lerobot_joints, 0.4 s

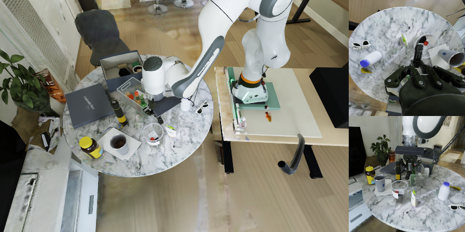R joints 33 16 -4 -120 -4 139 81, 521 273 221, 4 -4 -100, 76 65 1, 27. Camera 397 767 967, 3 -54 -84, -100 -6 0
{"j1.pos": 32.9, "j2.pos": 16.4, "j3.pos": -4.4, "j4.pos": -120.2, "j5.pos": -4.2, "j6.pos": 139.2, "j7.pos": 81.4, "grip.pos": 31}

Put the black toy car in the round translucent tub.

{"j1.pos": 36.4, "j2.pos": 27.9, "j3.pos": -4.4, "j4.pos": -108.2, "j5.pos": -6.5, "j6.pos": 138.2, "j7.pos": 87.0, "grip.pos": 1}
